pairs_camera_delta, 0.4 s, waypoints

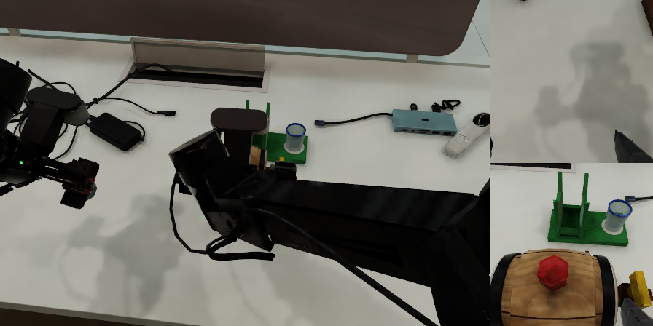R -4 9 677, 10 -25 96, 99 8 -8, 87. L -254 28 605, 17 28 94, 94 25 -24, 86. Camera 611, 0 -69 -73

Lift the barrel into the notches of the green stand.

R: position x=-3 y=+0 z=+0 rotation rx=+0.1 ry=-0.4 rz=-0.3 grip=-19 | L: position x=+0 y=+0 z=+0 rotation rx=+0.0 ry=+0.0 rz=-0.1 grip=+1
